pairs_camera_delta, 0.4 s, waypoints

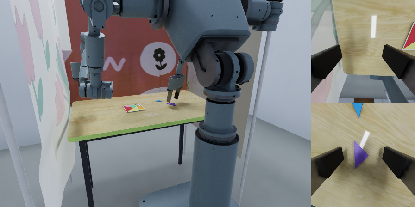R 122 -34 1365, -18 87 45, 63 -25 73, 88. L -395 -69 1121, -2 94 33, 91 -12 39, 88. Camera 448, 0 -95 -32

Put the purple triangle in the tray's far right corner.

R: position x=-1 y=+19 z=-1 rotation rx=-0.3 ry=-0.6 rz=-0.5 grip=-25 | L: position x=+0 y=+0 z=+0 rotation rx=+0.0 ry=+0.1 rz=-0.1
